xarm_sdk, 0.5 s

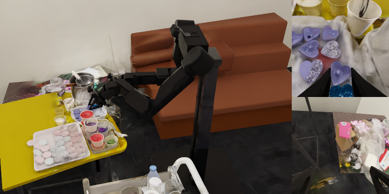R 602 -267 -58, 83 -9 -56, -2 -99 13, 99. L 697 25 25, 75 11 -65, 21 -98 7, 34. Base. Camera 512 1689 1216, -7 -82 -56, -100 9 0
right.set_servo_cartesian([601.9, -267.2, -57.5, 167.2, -55.3, 9.5])
right.set_gripper_position(843)
left.set_servo_cartesian([696.5, 24.7, 24.6, 174.0, -49.2, 16.6])
left.set_gripper_position(288)
base.move(0.0, 0.0, 0.0)

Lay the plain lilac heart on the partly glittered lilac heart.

right.set_servo_cartesian([601.9, -267.3, -57.6, 167.1, -55.2, 9.6])
left.set_servo_cartesian([676.3, 66.3, 61.8, 177.0, -47.8, 11.8])
left.set_gripper_position(230)
base.move(0.0, 0.0, -0.1)
